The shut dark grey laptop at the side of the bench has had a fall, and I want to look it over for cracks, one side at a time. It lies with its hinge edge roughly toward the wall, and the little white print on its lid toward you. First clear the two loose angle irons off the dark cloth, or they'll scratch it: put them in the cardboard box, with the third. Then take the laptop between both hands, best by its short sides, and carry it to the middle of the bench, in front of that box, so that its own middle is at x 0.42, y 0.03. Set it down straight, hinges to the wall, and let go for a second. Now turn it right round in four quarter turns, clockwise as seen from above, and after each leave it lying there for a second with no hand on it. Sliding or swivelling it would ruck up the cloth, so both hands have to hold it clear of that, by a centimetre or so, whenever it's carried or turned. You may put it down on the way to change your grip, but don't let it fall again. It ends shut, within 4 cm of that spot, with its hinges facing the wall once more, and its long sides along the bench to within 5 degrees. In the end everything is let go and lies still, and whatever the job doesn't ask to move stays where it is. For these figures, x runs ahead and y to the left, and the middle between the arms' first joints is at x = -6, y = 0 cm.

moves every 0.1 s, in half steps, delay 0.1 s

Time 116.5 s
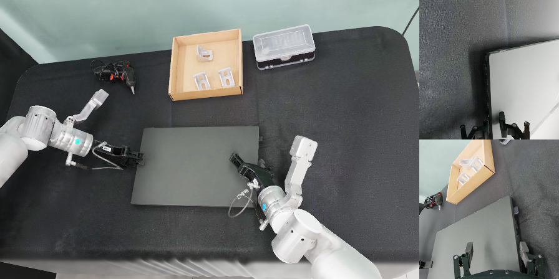C561 R476708339465545582571570492070e550654228 L408713344562578494578438493016e349628279

R492502501 L514504499e507488510
R500498500 L508500499500500496514e505482512
R504498500 L500496500500502498512
R512496499 L496494500500500496509
R520496499 L486498501
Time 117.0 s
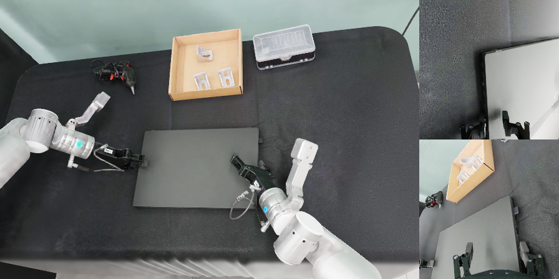C561 R476709339464543582570571493070e550654227 L408715344564577494577436493027e350627281

R526486496 L478486500
R530480494 L472478500e482470499
R522488496 L478486500e488474503
R512500499 L486500499
R506506498 L496504496
